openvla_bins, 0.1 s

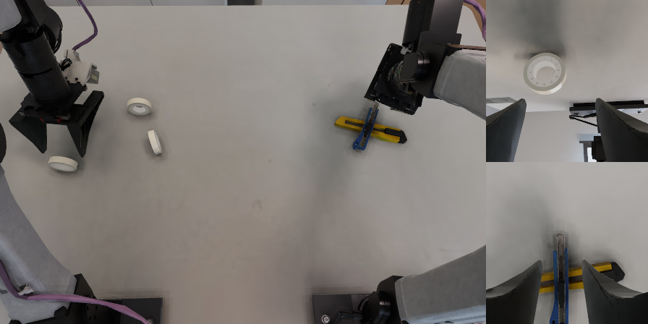R 286 -128 619, 25 -18 95, 90 41 -16, 41. L -330 -30 562, -4 67 75, 99 10 -4, 71. Camera 580, 1 -39 -92

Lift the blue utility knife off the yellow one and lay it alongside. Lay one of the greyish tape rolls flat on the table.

128 128 128 128 128 128 118 128 128 128 128 128 128 204
